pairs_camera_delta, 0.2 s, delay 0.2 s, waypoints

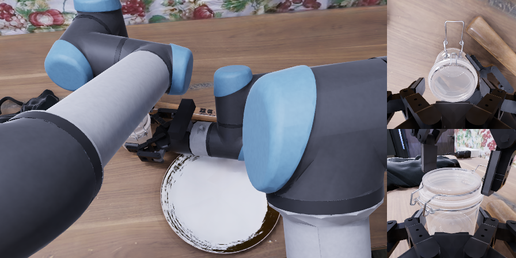R -134 8 919, -90 -8 42, 32 -78 53, 73. L -140 -28 872, 9 67 73, 86 -42 28, 84. Camera 793, 0 -57 -82

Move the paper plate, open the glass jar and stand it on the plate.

R: position x=+1 y=+0 z=+0 rotation rx=+0.0 ry=+0.2 rz=+0.0 grip=-23 | L: position x=+1 y=+3 z=+3 rotation rx=+0.0 ry=-0.4 rz=+0.4 grip=+1
